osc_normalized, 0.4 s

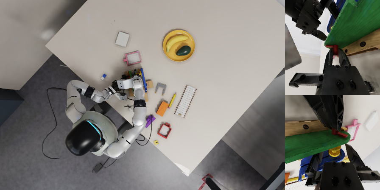R 355 80 58, 24 35 -90, 48 77 43, 64. L 309 109 52, 98 -6 -19, -20 -31 -93, 16. Camera 266 -65 1327, 3 3 -100, 71 -70 0

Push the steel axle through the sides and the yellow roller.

[-0.008, -0.022, 0.180, -0.003, -0.003, 0.001, -0.56, 0.000, 0.000, 0.002, -0.040, 0.016, 0.001, 1.00]
